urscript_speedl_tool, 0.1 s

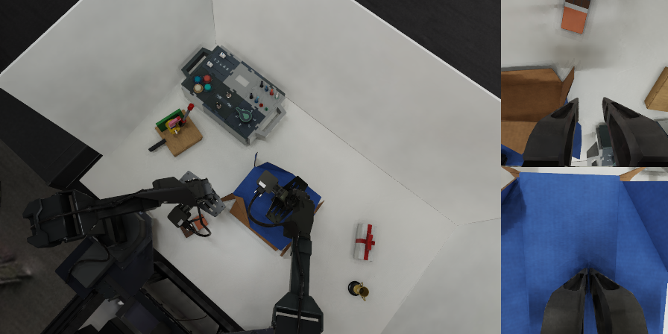R 93 1116 154, -24 94 24, 62 -4 78, 0. L -126 1096 159, 2 99 10, -71 -5 70, 26. Camera 1269, 1 98 22, 100 -1 0

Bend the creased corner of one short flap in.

speedl(in_tool([0.000, 0.000, 0.000, 0.00, 0.00, 0.00]), a=5) # right
rq_move(255) # right
speedl(in_tool([-0.013, -0.074, 0.048, -0.09, -0.45, 0.88]), a=5) # left
rq_move(164) # left
